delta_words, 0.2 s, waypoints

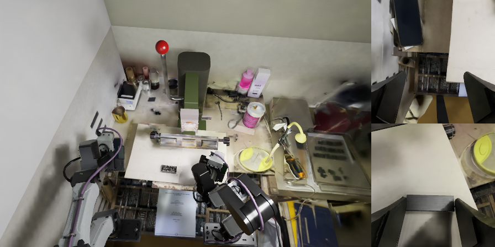R 151 923 366, 36 39 85, 92 -1 -38, 69. L -293 833 347, 3 71 70, 100 -1 -4, 87. Camera 947, 2 84 54, 100 -2 0

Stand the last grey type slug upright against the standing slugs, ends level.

R left 15 near 18 tipnear 9 ccw 10 close 10 L right 0 tipaway 0 open 1
